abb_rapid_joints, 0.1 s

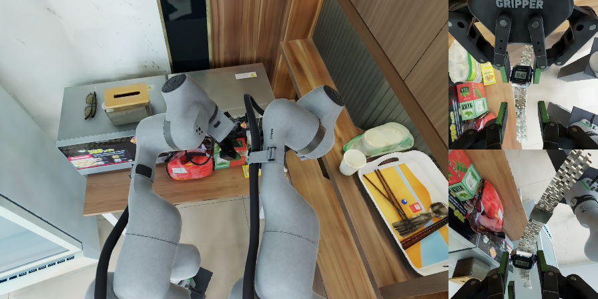R joints -35 -23 42 -105 44 82 83, 397 61 503, -17 47 -87, -95 -30 2, 35. L joints 24 -40 -14 -123 -37 89 80, 377 111 524, 17 -44 -88, -93 -38 1, 39. Camera -88 -41 1331, 48 20 -85, 39 -92 0
T_ROB_R: MoveAbsJ [-35.2,-22.6,42.3,-105.3,44.3,81.7,82.7], vmax, fine, tool0;
T_ROB_R: g_MoveTo 34.9;
T_ROB_L: MoveAbsJ [24.3,-40.0,-14.1,-122.7,-36.9,88.6,80.2], vmax, fine, tool0;
T_ROB_L: g_MoveTo 39.3;

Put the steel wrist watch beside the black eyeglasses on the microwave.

T_ROB_R: g_MoveTo 0.0;
T_ROB_L: MoveAbsJ [24.7,-40.4,-15.0,-123.9,-35.7,89.5,80.2], vmax, fine, tool0;
T_ROB_L: g_MoveTo 39.9;
